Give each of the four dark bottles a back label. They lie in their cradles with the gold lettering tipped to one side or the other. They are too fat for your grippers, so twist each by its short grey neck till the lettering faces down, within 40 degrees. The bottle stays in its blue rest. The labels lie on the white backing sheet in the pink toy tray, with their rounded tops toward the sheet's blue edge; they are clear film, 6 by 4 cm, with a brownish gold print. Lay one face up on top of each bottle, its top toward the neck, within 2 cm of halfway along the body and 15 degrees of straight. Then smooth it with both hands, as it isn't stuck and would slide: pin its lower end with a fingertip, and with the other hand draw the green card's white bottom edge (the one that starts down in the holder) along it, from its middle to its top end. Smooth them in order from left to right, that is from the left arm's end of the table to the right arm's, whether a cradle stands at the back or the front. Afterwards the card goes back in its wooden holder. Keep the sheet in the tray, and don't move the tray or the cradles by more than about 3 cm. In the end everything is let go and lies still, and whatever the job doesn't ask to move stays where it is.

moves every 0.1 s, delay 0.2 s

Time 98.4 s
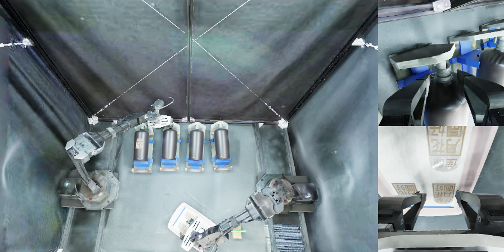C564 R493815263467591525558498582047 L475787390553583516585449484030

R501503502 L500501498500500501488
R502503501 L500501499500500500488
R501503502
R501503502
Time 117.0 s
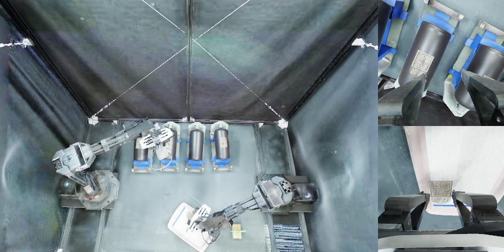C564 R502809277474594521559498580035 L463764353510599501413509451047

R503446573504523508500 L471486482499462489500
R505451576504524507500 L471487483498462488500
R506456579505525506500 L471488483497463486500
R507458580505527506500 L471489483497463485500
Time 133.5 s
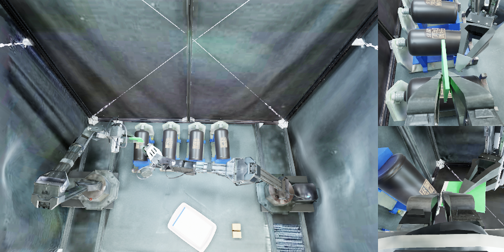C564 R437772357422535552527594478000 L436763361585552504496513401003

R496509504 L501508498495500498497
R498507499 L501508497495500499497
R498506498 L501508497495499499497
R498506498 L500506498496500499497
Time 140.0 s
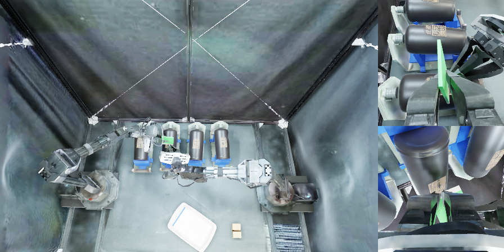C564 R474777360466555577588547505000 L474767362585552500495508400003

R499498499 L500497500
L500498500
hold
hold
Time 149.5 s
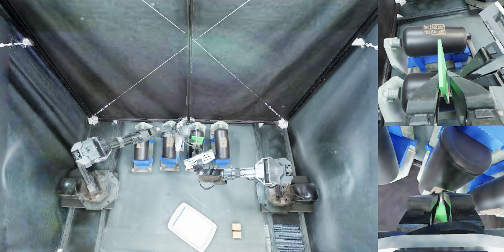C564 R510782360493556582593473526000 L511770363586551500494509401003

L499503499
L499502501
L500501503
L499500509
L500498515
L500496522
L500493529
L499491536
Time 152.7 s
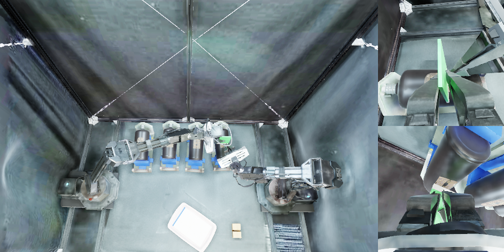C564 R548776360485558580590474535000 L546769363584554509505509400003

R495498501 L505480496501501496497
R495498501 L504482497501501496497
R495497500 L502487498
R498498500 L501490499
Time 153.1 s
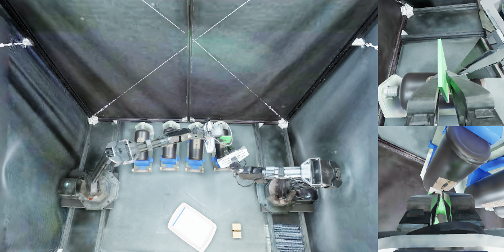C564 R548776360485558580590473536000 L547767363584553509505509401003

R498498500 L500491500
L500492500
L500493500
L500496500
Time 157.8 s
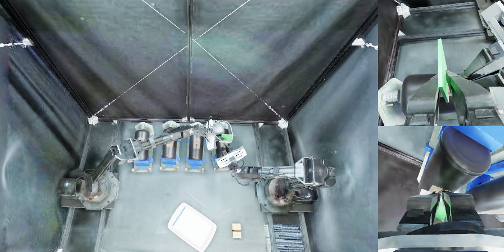C564 R547782362485557581590474535000 L549771366585553503500506400003

R498499498 L489487541503494498497
R498496497 L489482538503494498497
R498494497 L488474536503494498497
R497488495 L480461524503494498497
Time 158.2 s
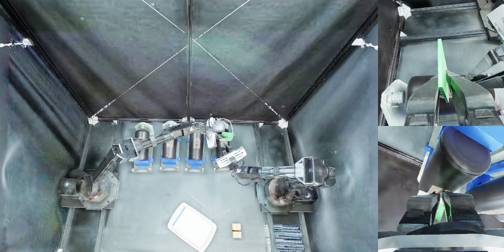C564 R547782362485557581590474535000 L550770369585553503500507400003

R495482494 L474448508502494499497
R498471492501498503500 L459442485501494501497
R499461491502497506500 L451442460501495503497
R519451497503502508500 L452455438501497504497
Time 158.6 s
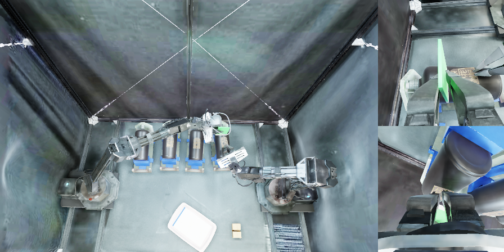C564 R549780361487559580589472535000 L542765375582556509506507400003

R538446503504507509500 L458468425501499505497
R553453516503515506520 L469484419502502505497
R560463526501521502520 L477494418503503505497
R545481528499520497515 L492503419504504504497
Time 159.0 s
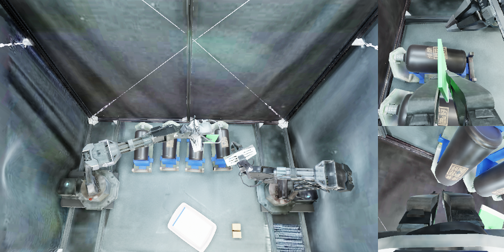C564 R557766360487556582593478530003 L526756356576564512511505401003

R526490526498516495500 L503508419504505503497
R507494516499509496500 L515514422505505501497
R499494509501504498500 L523516425505505499497
R495492505 L532522429506505498497
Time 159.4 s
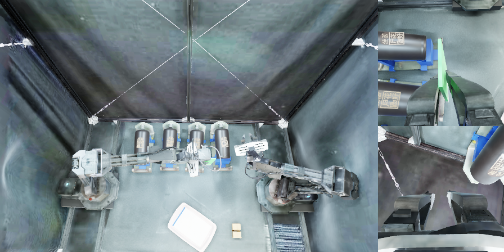C564 R573761368508558581596474509020 L523761328571570511508508401003

R494491503 L539520431506504496497
R494491503 L545515432505504492497
R494491503 L548513432504504489497
R494491503 L550511431502504487497
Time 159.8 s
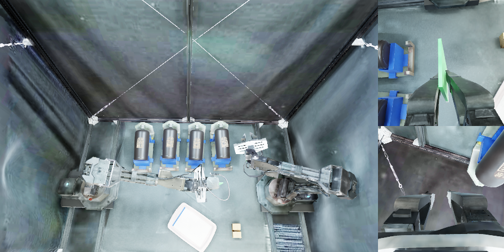C564 R574762369512558580596472507020 L532773304570570513505513401003

R495493502 L551509432502504486497
R497495501 L550508430500504484497
R498498500 L548508430499505483497
L540511437499505485497
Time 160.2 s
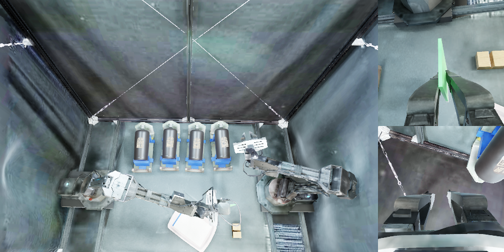C564 R573760370511557581596473506020 L547784282577562513505514401003

L531514444499505487497
L519509463499503491497
L511502479500502494497
L507489490499502496497
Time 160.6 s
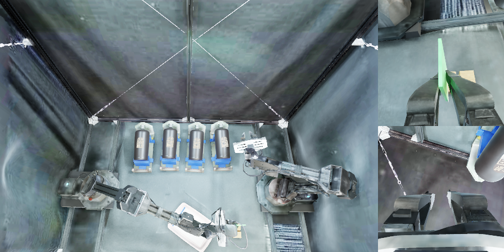C564 R573760370510557582596473506020 L559797261585552509502512401003

L506484494499501496497
L504484495499501497497
L504483495499501497497
L504484495499501497497
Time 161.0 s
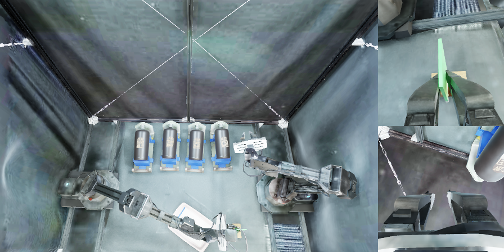C564 R573760370510557582596473507020 L560798259586551508502513401003

L504483496499501497497
L503485496499501497497
L502489498
L502490499
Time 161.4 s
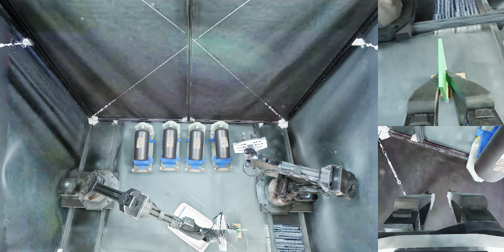C564 R573760370510557582596473507020 L560797259586550508502512401003

L502490499
L501491499
L500494499
L500495499
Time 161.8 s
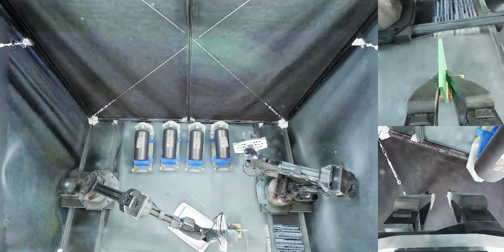C564 R573760370510557582596473507020 L560796258587550507501512401003

L500495501
L500496500
L500497500
hold
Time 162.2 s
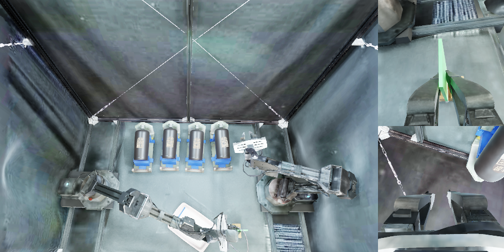C564 R573760370510557582596473507020 L561795258587549507501512401003

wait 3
L499503499
L499505499
L499510499
L499516499
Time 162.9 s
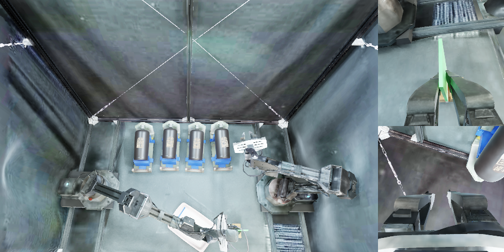C564 R573760370510557582596473507020 L561794258587549507502511401003

L498521500
L498525500
L497527500502500503497
L497528500502500503497
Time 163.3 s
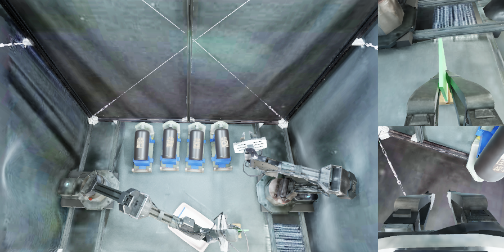C564 R573760370510557582596473507020 L561794258588547506502510400003

L496527500502500503497
L496524500502501503497
L496524499502501504497
L497522500502500504497
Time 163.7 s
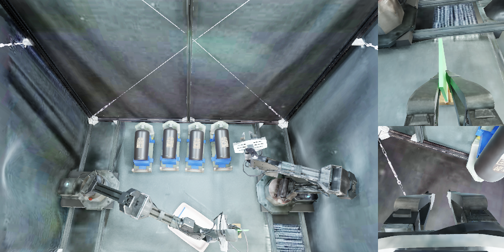C564 R573760370510557582596473507020 L562795258589546507503509400003

L497522500502500504497
L497520499502501503497
L498514499
L499509499
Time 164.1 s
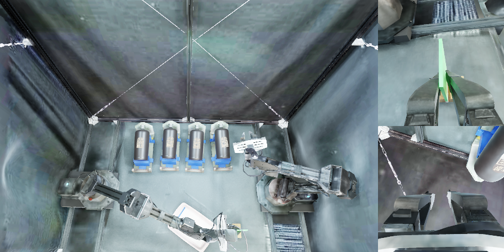C564 R573760370510557582596473507020 L561799258587548507502510401003

L498508500
L499504499
hold
hold
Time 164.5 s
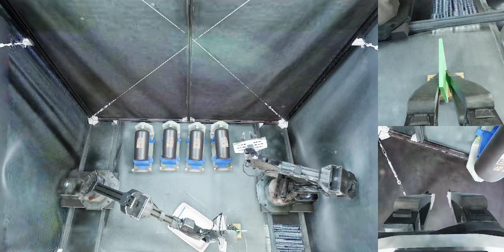C564 R573760370510557582596473507020 L561800258587548507502511401003

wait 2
L500502500
L500504500
L500507501
L500507500
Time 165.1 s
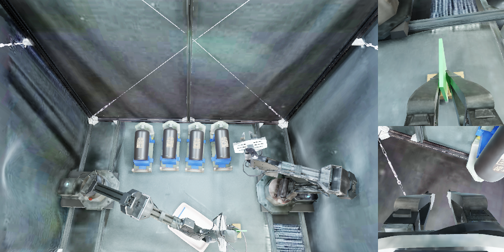C564 R573760370510557582596473507020 L561801258587549507501512401003

L500506500
L500504500
L500502500500499500527
L499501500500499500527
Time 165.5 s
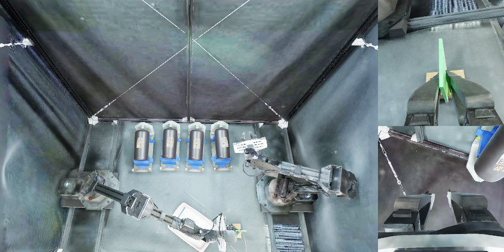C564 R573760370510557582596473507020 L561803258587549507501512401003

L500501501500499500520
hold
hold
L501498501
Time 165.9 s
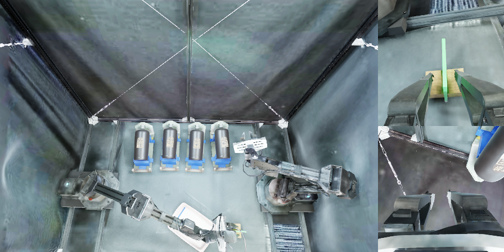C564 R573760370510557582596473507020 L560804258587549507501512401029

hold
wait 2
L499498500
L497498500
L488492499
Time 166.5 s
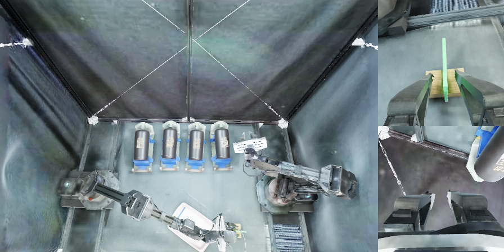C564 R573760370510557582596473507020 L560804258587549507502512401029

L478486497
L465463494
L455448492
L459449493
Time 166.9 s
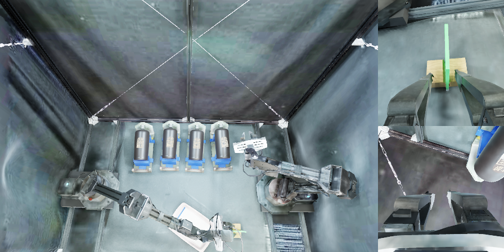C564 R573760370510557582596473507020 L555805259586551509503512401029

L467459495
L481476499
L491486502
L496492502
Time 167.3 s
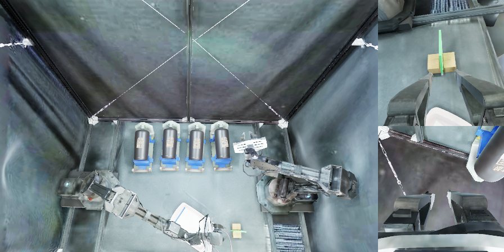C564 R573760370510557582596473507020 L542790256587549507501512401029

L497493502
L498492501
L498491501
L499493501
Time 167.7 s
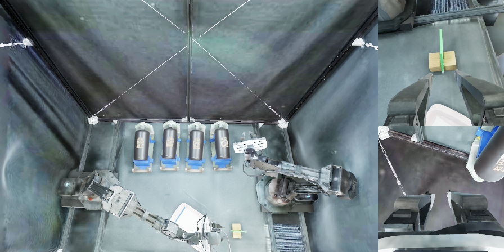C564 R573760370510557582596473507020 L542790256587550507501512401029

L499497500
hold
hold
hold
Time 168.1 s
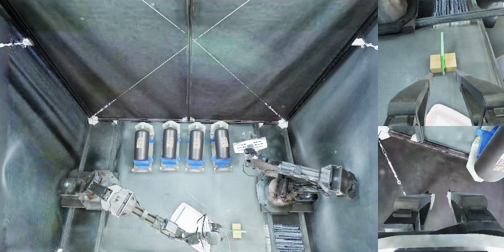C564 R573760370510557582596473507020 L541788256587549507502512401029

hold
hold
hold
hold
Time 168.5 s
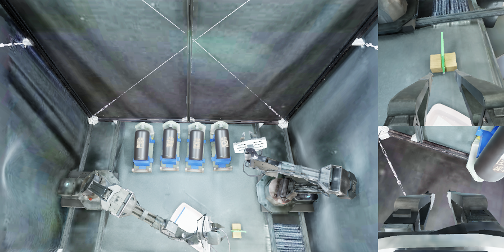C564 R573760370510557582596473507020 L541788256587549507502512401029

hold
hold
hold
hold
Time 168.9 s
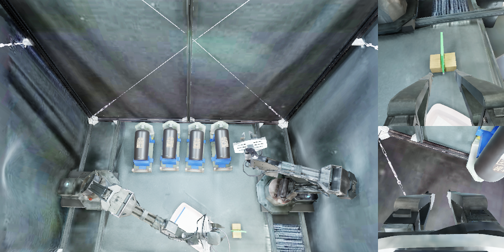C564 R573760370510557582596473507020 L541788256587549507502512401029

hold
hold
hold
hold
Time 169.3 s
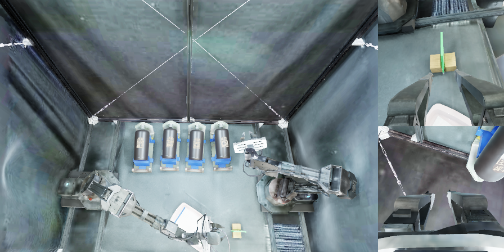C564 R573760370510557582596473507020 L541788256587549507502512401029

done
